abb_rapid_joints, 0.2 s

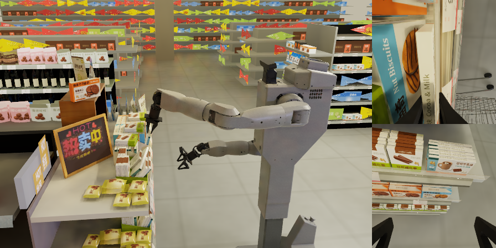R joints 5 -10 0 96 0 -39 -1, 606 -299 -332, 80 -10 -60, 0 -99 17, 89. L joints 94 24 -88 -63 -4 40 81, 792 70 68, 27 1 -96, -96 -1 -27, 17. Torso joints -106. Base. Camera 725 1872 768, -7 -94 -34, -100 8 0
T_ROB_R: MoveAbsJ [4.7,-9.7,0.2,96.3,-0.5,-38.9,-1.0], vmax, fine, tool0;
T_ROB_R: g_MoveTo 89.4;
T_ROB_L: MoveAbsJ [94.2,23.5,-87.9,-63.1,-3.6,39.9,81.2], vmax, fine, tool0;
T_ROB_L: g_MoveTo 17.0;
Set_torso [-105.9];
Set_base [0.0,0.0,0.0];

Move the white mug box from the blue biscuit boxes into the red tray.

T_ROB_L: MoveAbsJ [94.2,23.6,-87.9,-62.9,-3.5,39.8,81.2], vmax, fine, tool0;
T_ROB_L: g_MoveTo 7.4;
Set_base [-0.3,0.1,0.0];
